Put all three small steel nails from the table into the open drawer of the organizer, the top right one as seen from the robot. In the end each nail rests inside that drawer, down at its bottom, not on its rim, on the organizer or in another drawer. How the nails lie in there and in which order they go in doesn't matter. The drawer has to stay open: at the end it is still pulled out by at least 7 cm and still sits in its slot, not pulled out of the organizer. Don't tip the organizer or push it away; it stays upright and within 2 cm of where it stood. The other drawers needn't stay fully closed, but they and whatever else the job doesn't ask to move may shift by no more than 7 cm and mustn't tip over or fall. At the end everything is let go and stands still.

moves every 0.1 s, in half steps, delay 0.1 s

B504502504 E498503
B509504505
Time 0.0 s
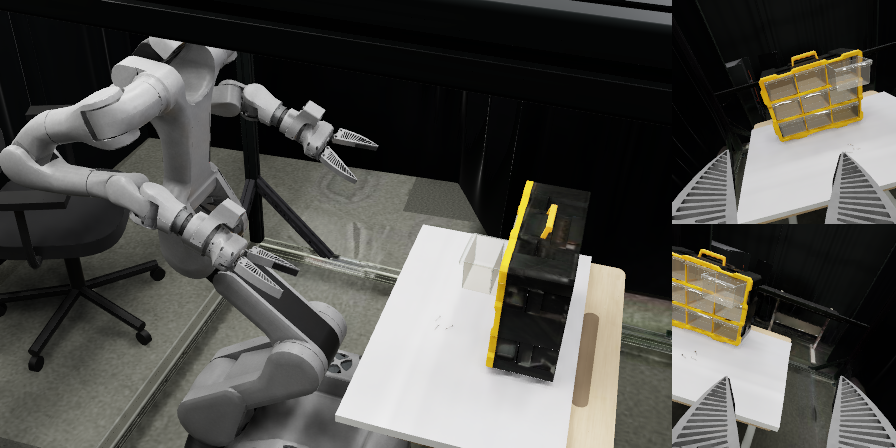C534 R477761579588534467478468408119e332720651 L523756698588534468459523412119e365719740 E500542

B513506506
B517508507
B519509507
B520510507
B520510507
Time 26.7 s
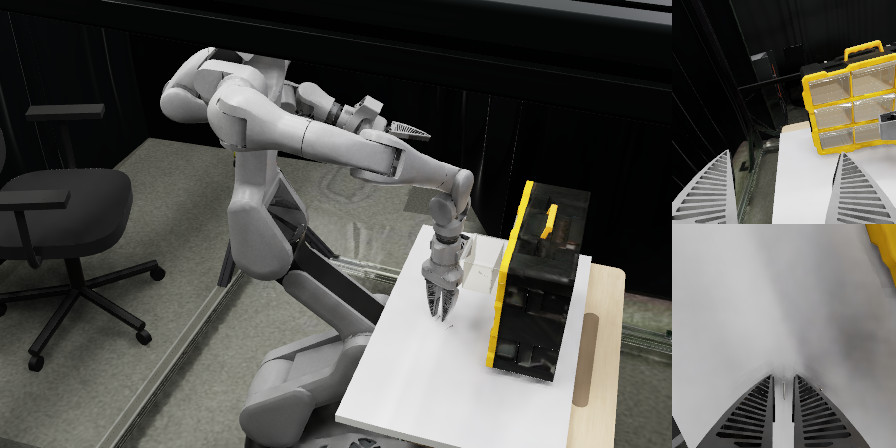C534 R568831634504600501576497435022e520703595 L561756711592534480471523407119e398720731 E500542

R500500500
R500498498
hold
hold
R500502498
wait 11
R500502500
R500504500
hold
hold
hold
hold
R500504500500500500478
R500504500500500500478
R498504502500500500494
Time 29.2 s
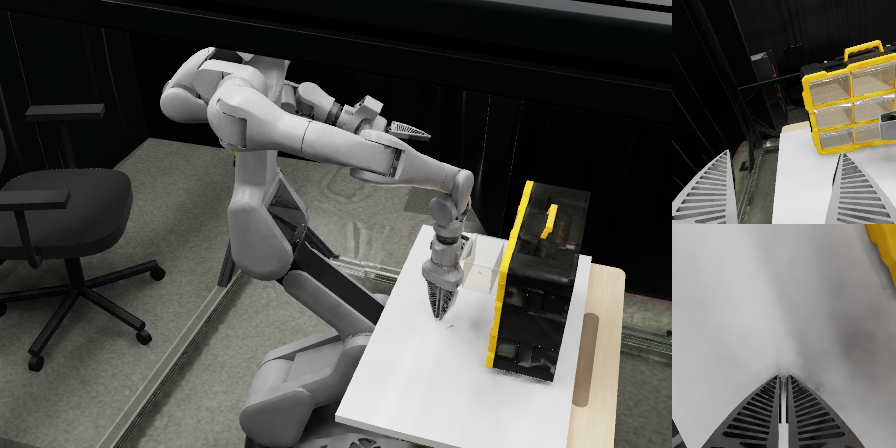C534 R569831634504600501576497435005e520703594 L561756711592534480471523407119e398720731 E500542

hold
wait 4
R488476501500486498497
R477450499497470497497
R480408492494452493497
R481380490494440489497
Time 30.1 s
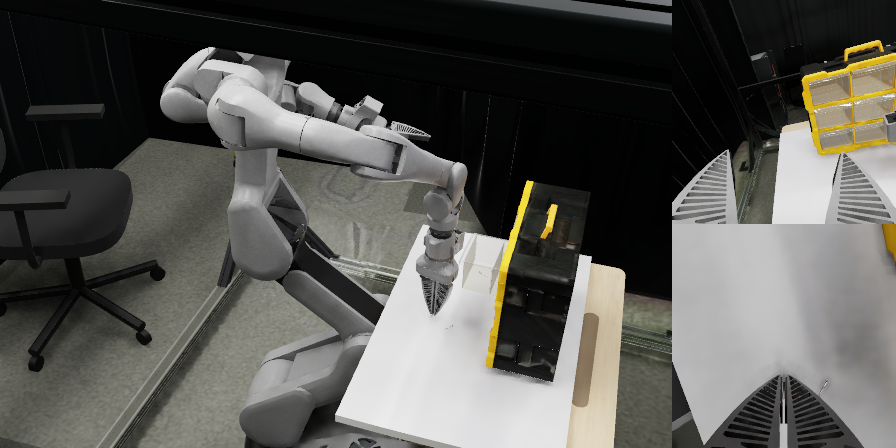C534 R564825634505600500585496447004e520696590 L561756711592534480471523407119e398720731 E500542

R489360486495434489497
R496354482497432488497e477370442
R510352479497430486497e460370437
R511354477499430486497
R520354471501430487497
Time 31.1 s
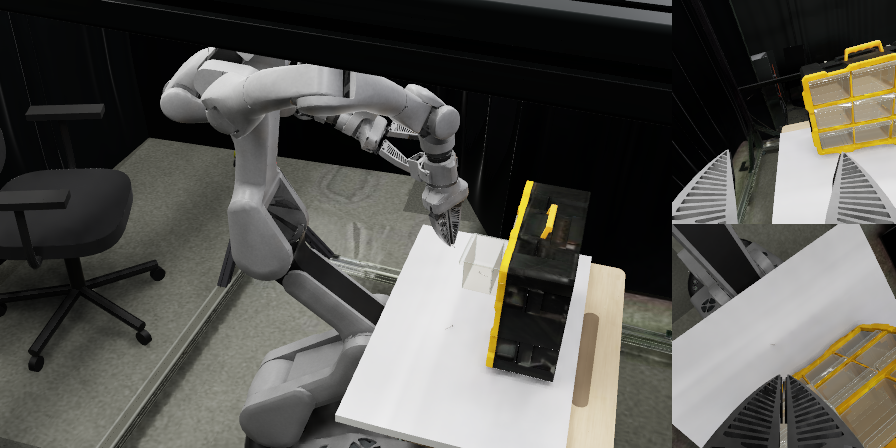C534 R571761621519597514576476561004e496649561 L561756711592534480471523407119e399720731 E500542

R530428461507462494497
R531450463505468495497
R539454455505460495497
R540488457505460497497e531550501
R534528468504466499497e543560509
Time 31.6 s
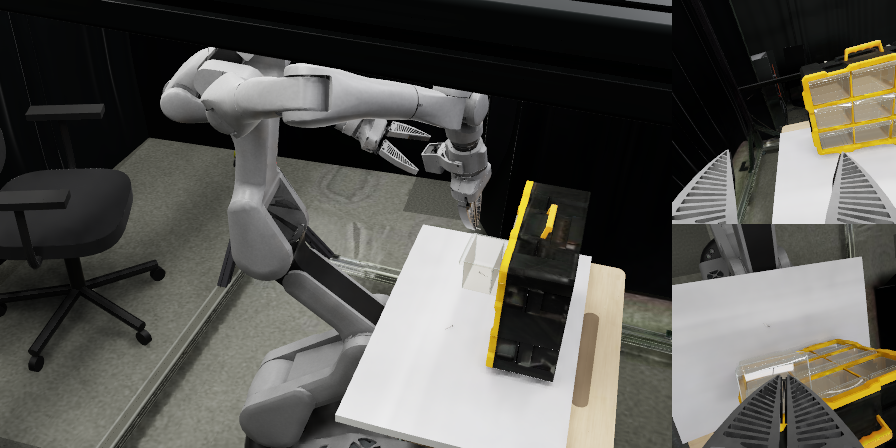C534 R582744611517595526546469583004e492652556 L561756711592534480471523407119e399719731 E500542

R519566492505482503497
R512580508503492503497
R508576519
R505570523
R507568523
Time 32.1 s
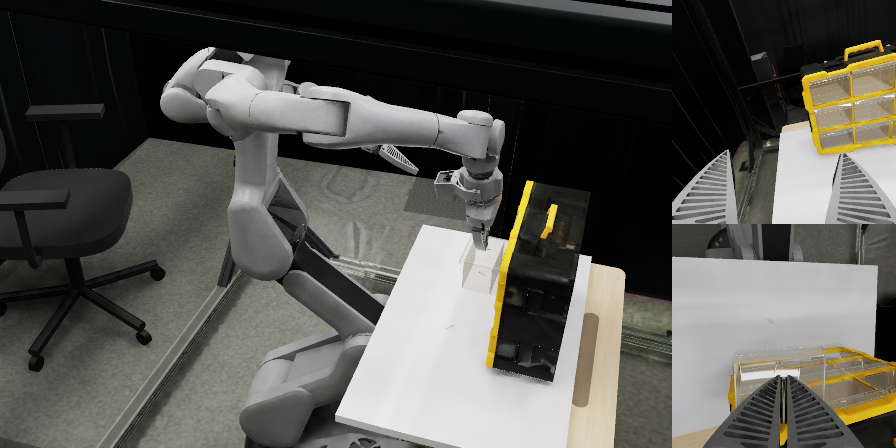C534 R587758610514595529535468588004e499664558 L561756711592534480471523407119e399719731 E500542

R505568523
R504556520e511538504
R503544516e509534502
R497528507500502500520
R498512502500502500520
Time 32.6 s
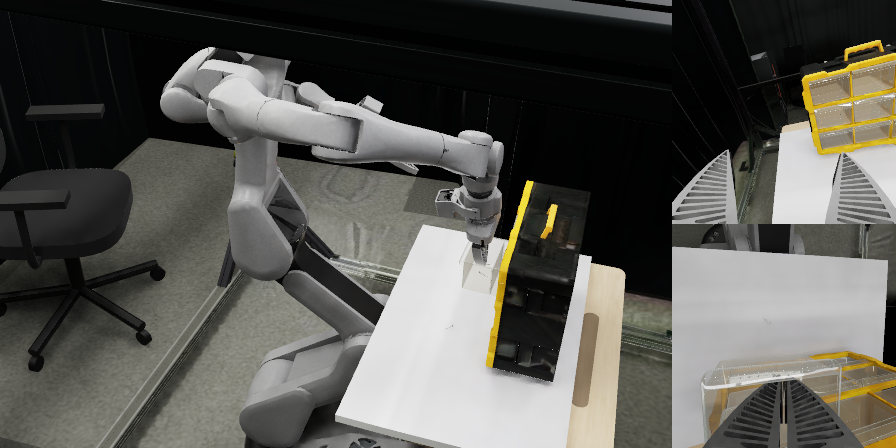C534 R589771614514595529535468588005e503671560 L561756711592534480471523407119e399719731 E500542

R501500504502500500516
hold
hold
hold
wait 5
R496478493
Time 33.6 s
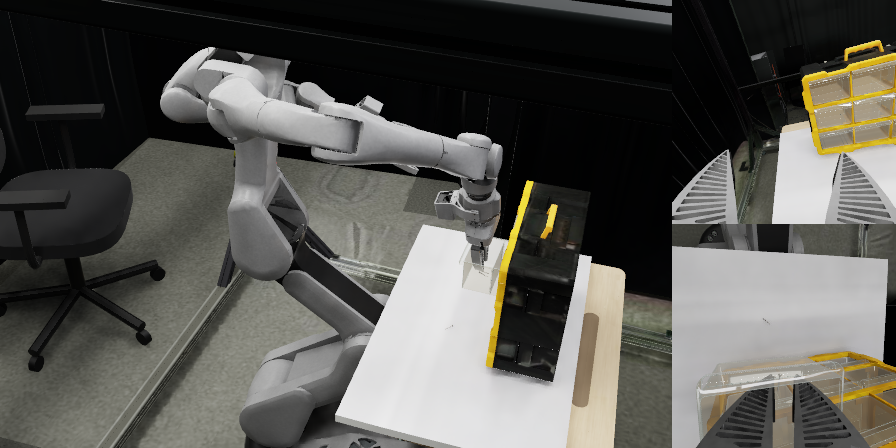C534 R589772614514595530535467588022e502671559 L561756711592534480471523407119e399720731 E500542

R495454487
R494434483
R494430483
R492428483
R490428484
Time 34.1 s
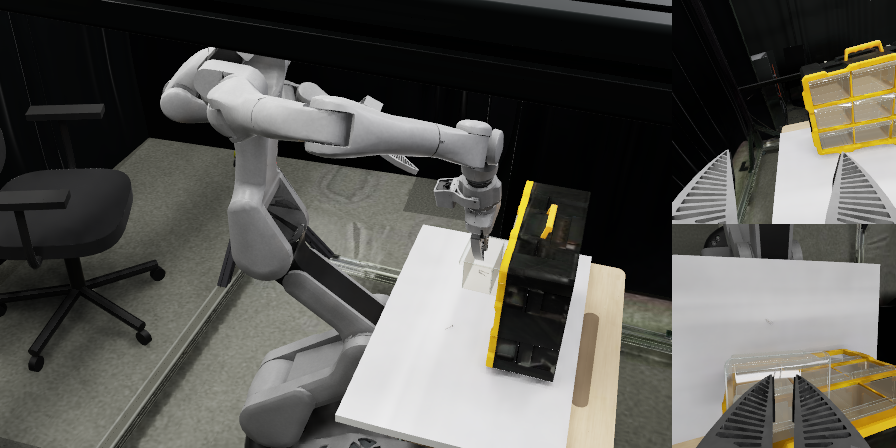C534 R587760611514595530536467588022e499667558 L561756711592534480471523407119e399720731 E500542

R475440499496496499500e481480488
R460450515492494500500e479480488
R445488537492490500500
R439518550489488498500
R436558555487486499500
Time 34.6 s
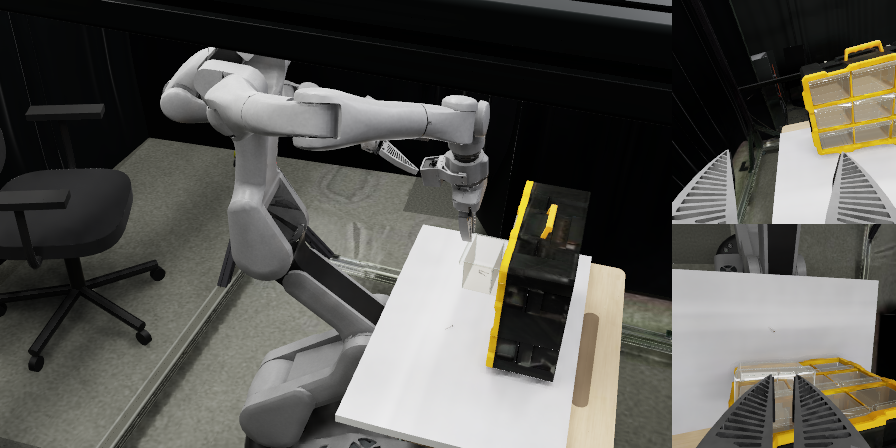C534 R578752615512596525530472591022e495662555 L561756711592534480471523407119e399720731 E500542

R438582554485484499500
R444606551485480499500
R449622546485478499500e531554512
R461634537487480499526e536572517
R466642532488480501526
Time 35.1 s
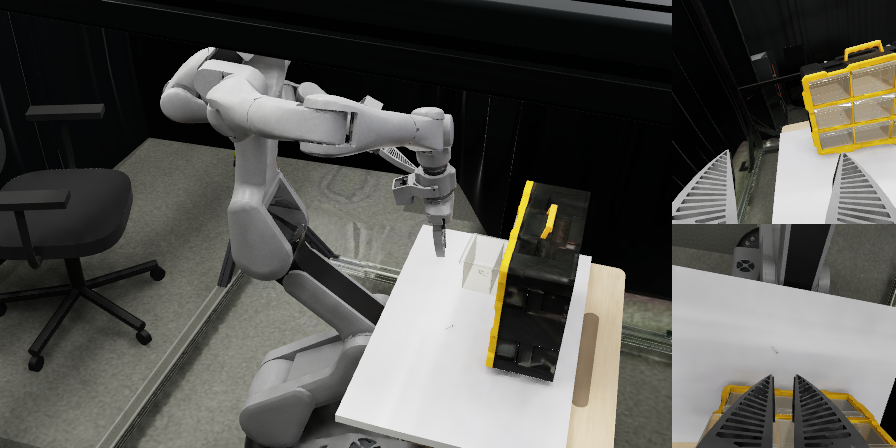C534 R566774626512598515514483598028e499668557 L561756711592534480471523407119e399719731 E500542

R483644526490478500515
R500644520489478498500
R518638508489478498500e538588545
R528632504491478498500e533590548
R529612500494482501500
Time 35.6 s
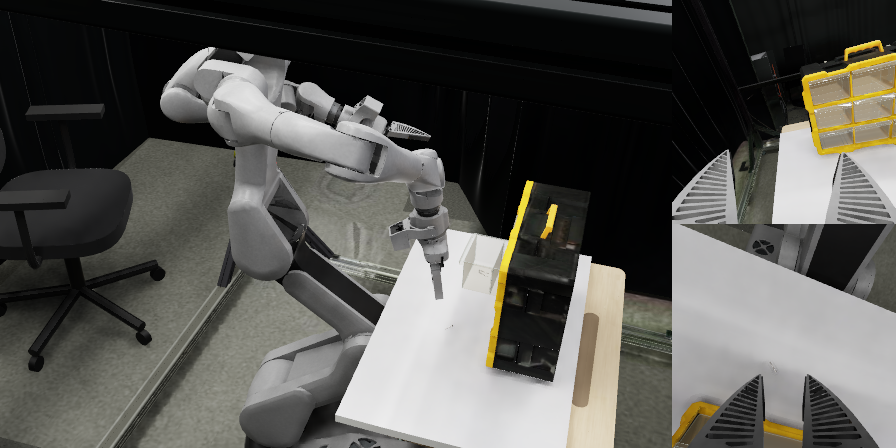C534 R569807631514599508494493600047e508685566 L561756711592534480471523407119e399720731 E500542

R528590496494484501500
R525560494494488499500
R518544496496490501500
R508524498
R499510496
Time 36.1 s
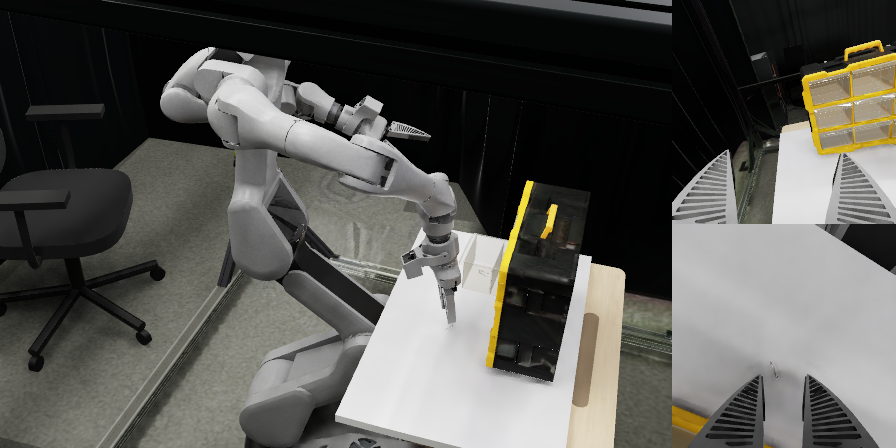C534 R576823630514599506483497599047e513695574 L561756711592534480471523407119e399720731 E500542

R496504499
R498504498
R498502498
R497502497
hold
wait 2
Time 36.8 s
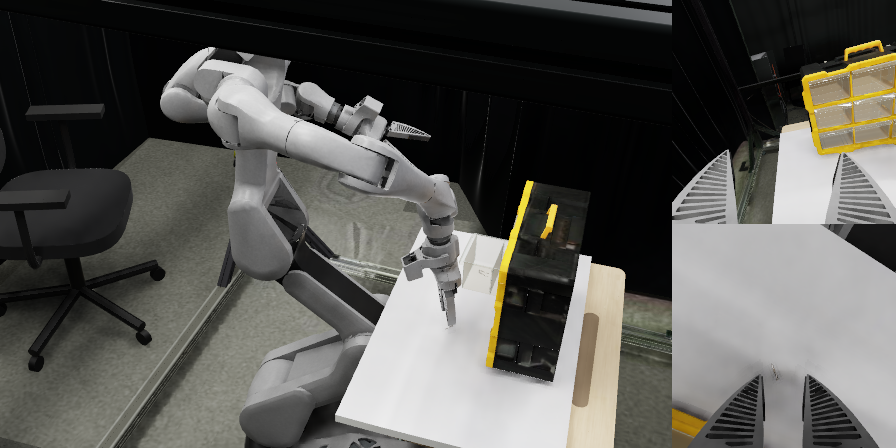C534 R576824630513599505483497598047e514696575 L561756711592534480471523407119e399720731 E500542

hold
R502502500500500500476
R506506499500500500476
R509506496500500500489
R505506497
R505506497
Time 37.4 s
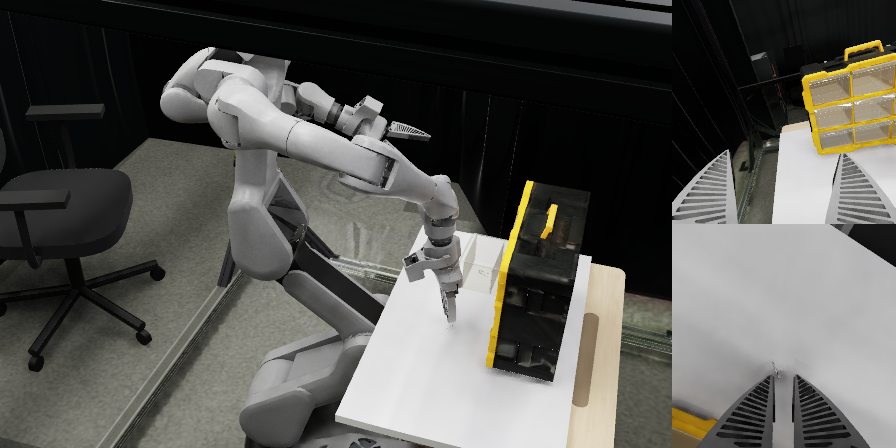C534 R577825630513599506483497598022e514696575 L561756711592534480471523407119e399720731 E500542

R505508497500498500500
R505510497
R503508497
R503508497
R505510497
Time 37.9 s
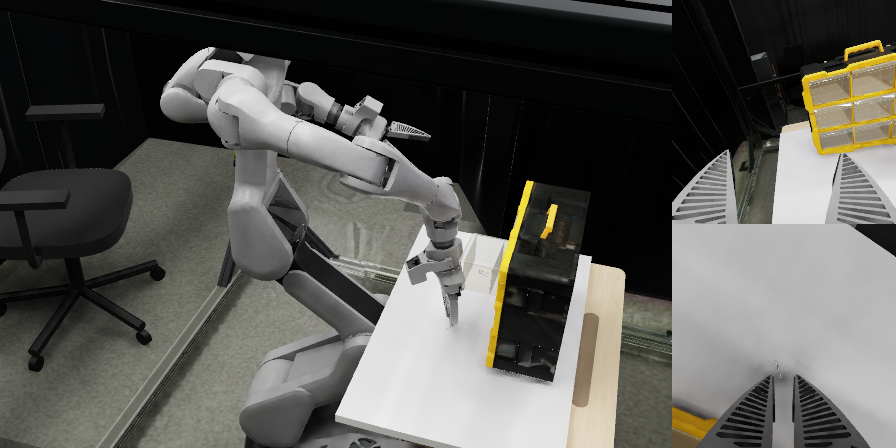C534 R578826629513599506482497598022e514697576 L561756711592534480471523407119e399720731 E500542

R505510497
R502508500
R502508500500498500500
R502510500
R502512498
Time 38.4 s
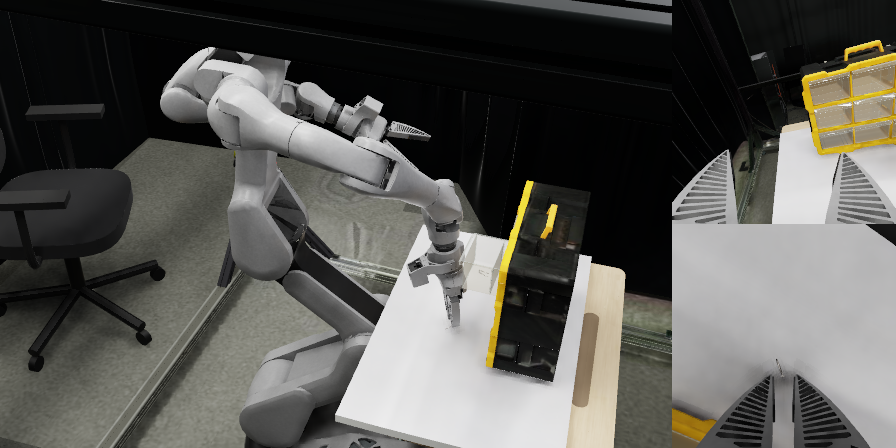C534 R579828629514599506481497598022e514698577 L561756711592534480471523407119e399720731 E500542

R500510498
R500508500
R500506500
R500504500
R500504500
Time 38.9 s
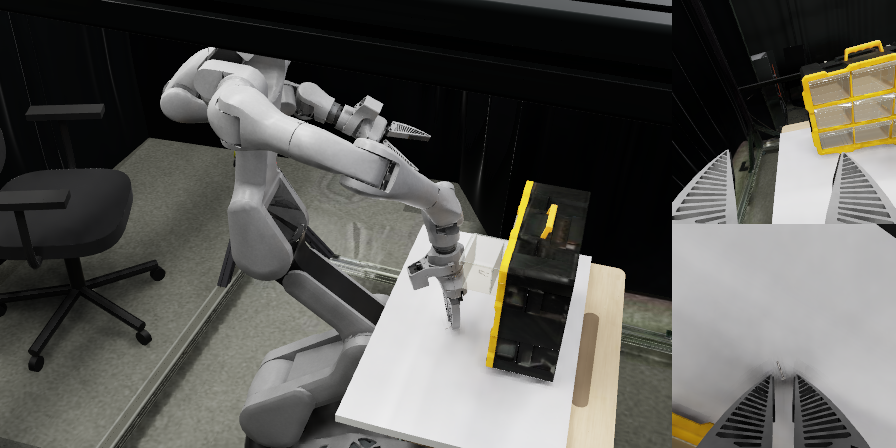C534 R579829629513599506481497598022e514699578 L561756711592534480471523407119e399720731 E500542

R500504500
R500506500
R502504500
R502504500
R500504500
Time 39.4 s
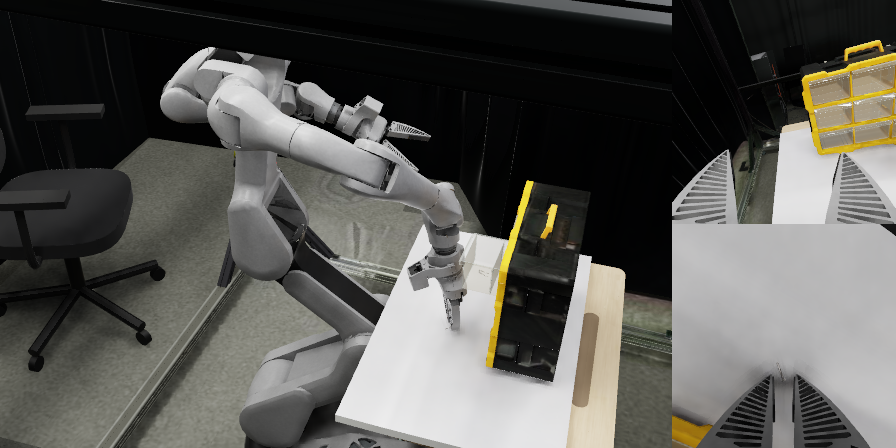C534 R579830629513599506481497598022e514700578 L561756711592534480471523407119e399720731 E500542

R500504500
R500500500
hold
R500498500
R500496500
R500494500
R500496500
R502496500
R502496500
R504498499
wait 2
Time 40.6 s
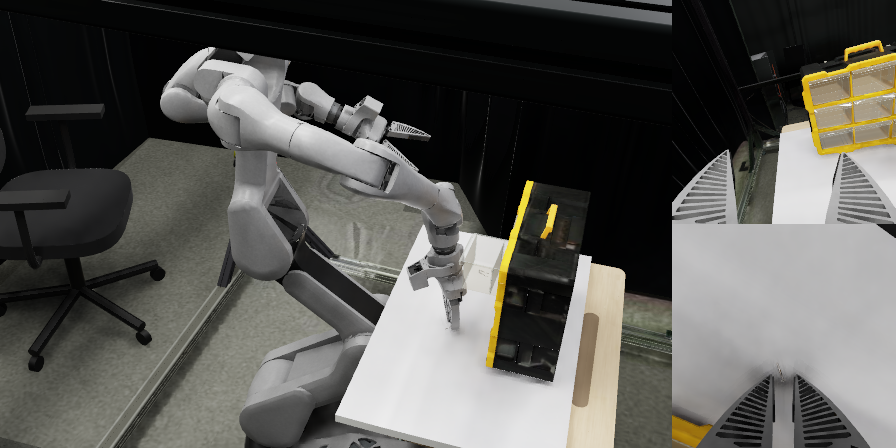C534 R579830628513599506481497598022e514699578 L561756711592534480471523407119e399720731 E500542

hold
hold
hold
R500502500
hold
hold
hold
hold
hold
R500502500
R500504500
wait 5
R500502500
hold
hold
hold
hold
R500504500500500500478
R500504500500500500478
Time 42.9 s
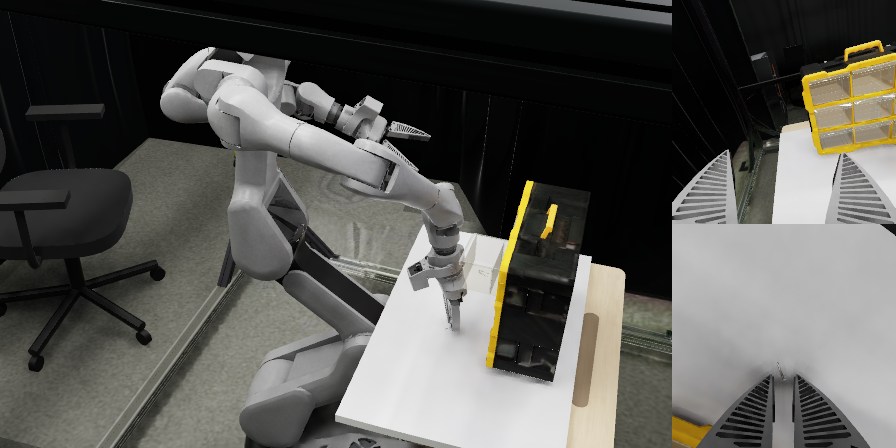C534 R579830628513599506481497598015e514700578 L561756711592534480471523407119e399720731 E500542

R500500498500500500493
hold
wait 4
R482476502500504500497
R469452507500510502497
R459412509502516502497
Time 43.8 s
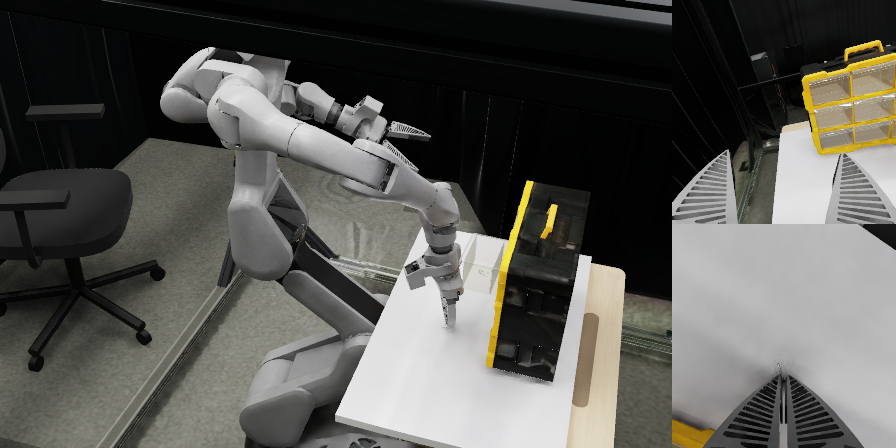C534 R576828629513599505482497598004e513698576 L561756711592534480471523407119e399720731 E500542

R457386509502520500497
R464366502502522500497
R473358498502522500497e469446451
R492352490502522500497e469446460
R496358482502524502497
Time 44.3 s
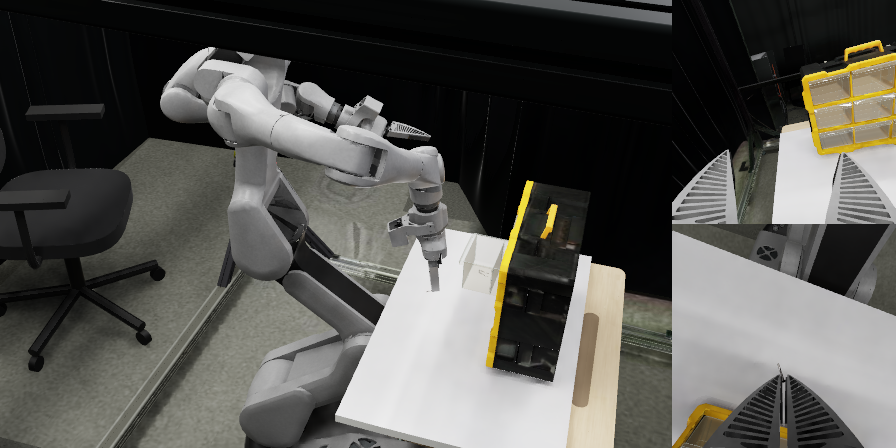C534 R565799630511599505500495600004e508684565 L561756711592534480471523407119e399720731 E500542

R515356474502524500497
R529354471502522500497
R542358466500520500497
R549360461500520500497
R558370457502520500497
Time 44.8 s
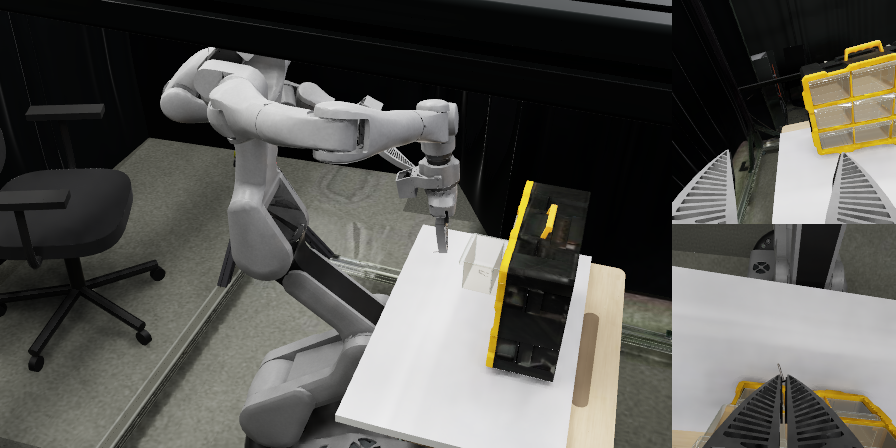C534 R569766623509599504520494598004e503670561 L561756711592534480471523407119e399720731 E500542

R566376455502520500497e502432518
R566404457502518500497e510442527
R571422458500514498497
R558476465500510500497
R548514475502508500497
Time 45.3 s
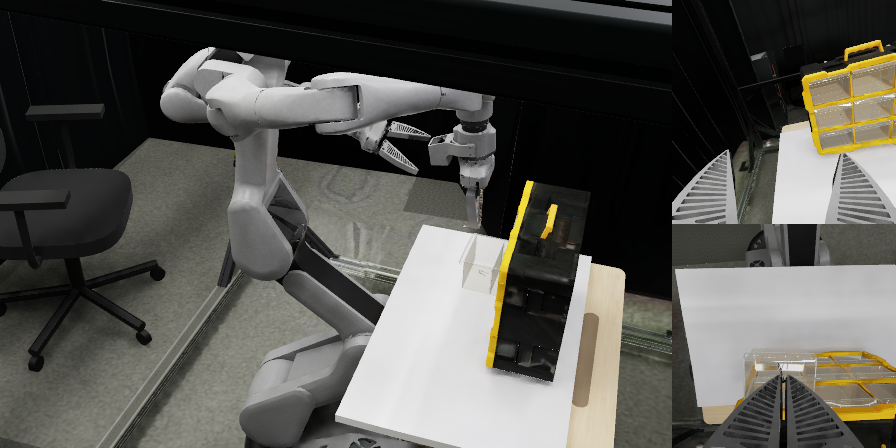C534 R584743612510599504535493593004e505659565 L561756711592534480471523407119e399719731 E500542

R528554490e516504515
R518574496500502500497e513504514
R513566501
R507564505
R497574505
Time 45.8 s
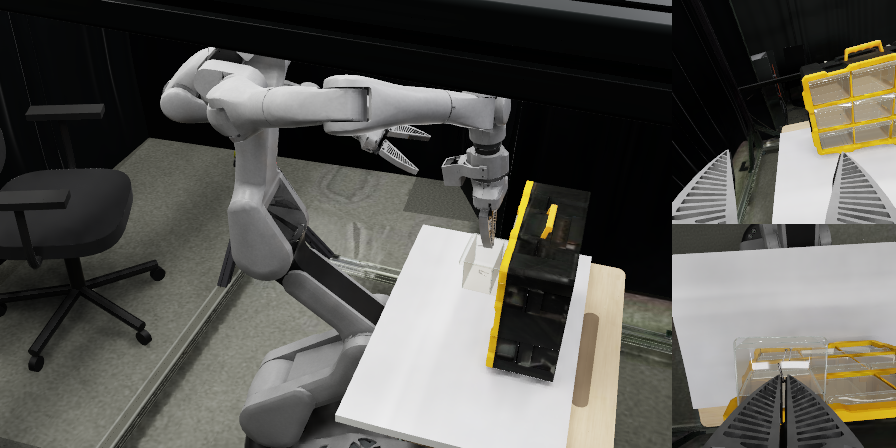C534 R591756609511599504538492592004e508662568 L561756711592534480471523407119e399719731 E500542

R497574507
R497562507e510516506
R497548505e508510507
R501522504500500500520
R500508502500502500520
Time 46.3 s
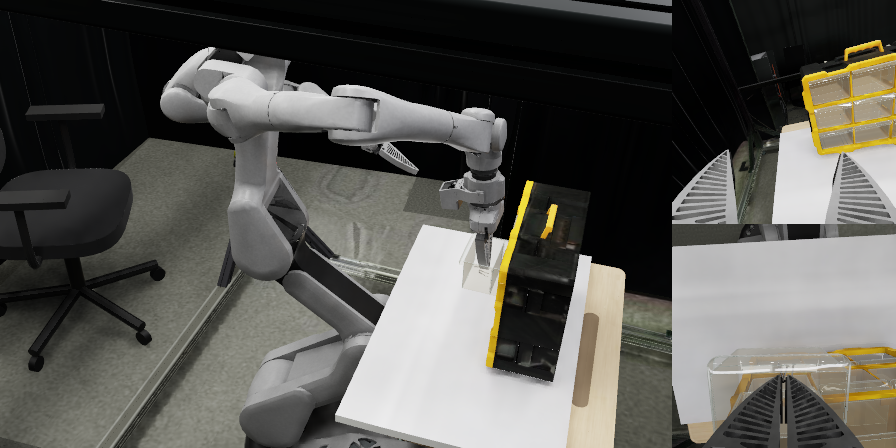C534 R590771610510599504538492592005e510667568 L561756711592534480471523407119e399719731 E500542

R502502500500502500516
hold
hold
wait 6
R498476498
R497454497
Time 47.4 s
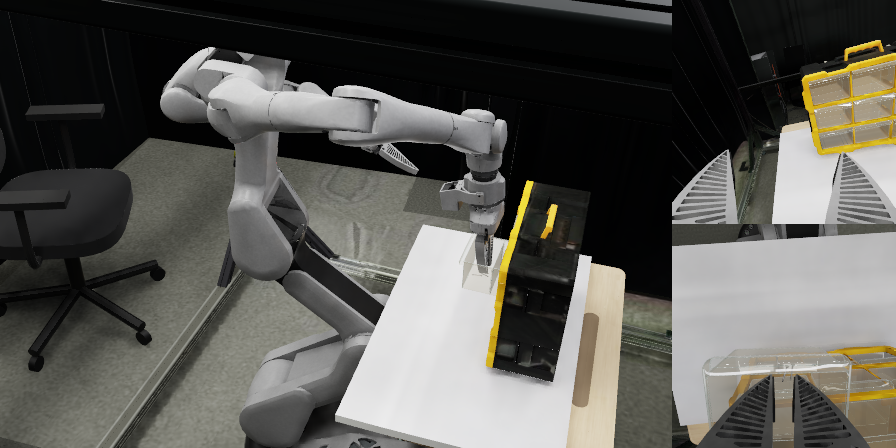C534 R590771610510599504539492592022e510667569 L561756711592534480471523407119e399719731 E500542

R502424498
R504410499
R505410497
R507418494
R505436497e494456510
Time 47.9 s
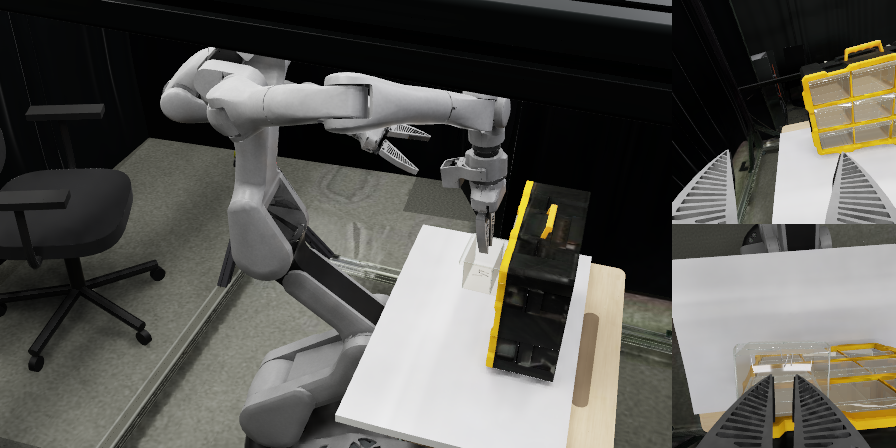C534 R589755609509600504539493592022e508660568 L561756711592534480471523407119e399719731 E500542

R506452499e494458511
R509468502
R507484503
R502494502
R502494502
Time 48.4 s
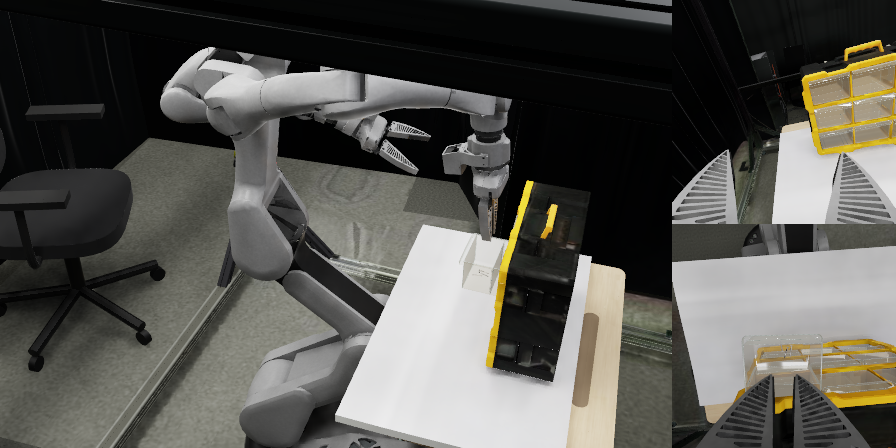C534 R590747609510599504539492592022e507654570 L561756711592534480471523407119e399719731 E500542

R502494502
R502496502
hold
hold
hold
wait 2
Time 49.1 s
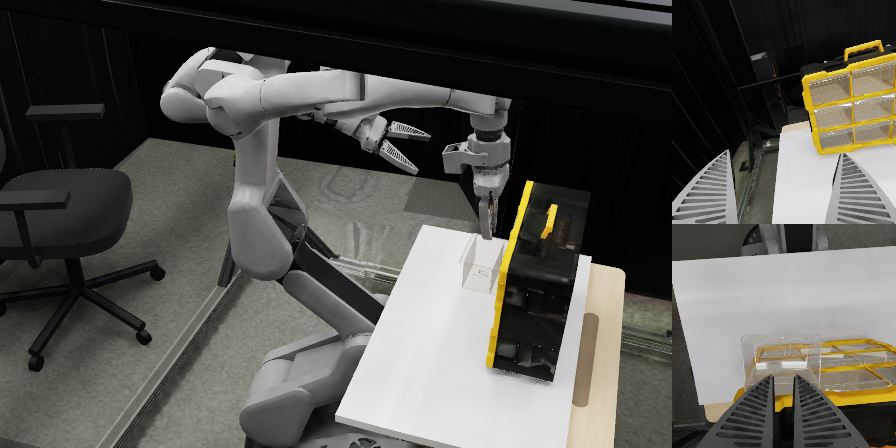C534 R590747609510599504539492592022e507654570 L561756711592534480471523407119e399719731 E500542

hold
hold
hold
hold
hold
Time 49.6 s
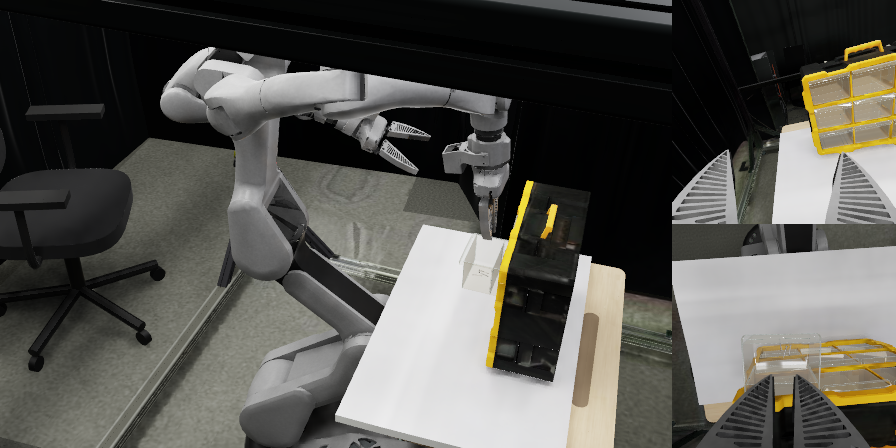C534 R590747609510599504539492592022e507654570 L561756711592534480471523407119e399719731 E500542

hold
hold
hold
hold
hold
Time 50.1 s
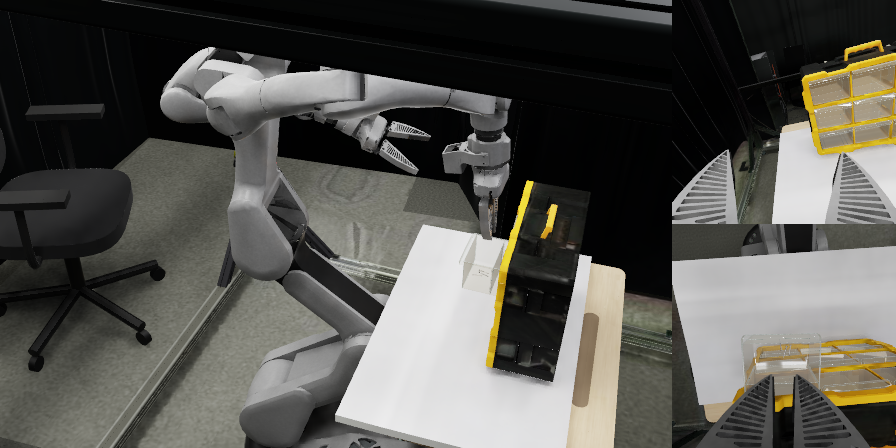C534 R590747609510599504539492592022e507654570 L561756711592534480471523407119e399719731 E500542

done
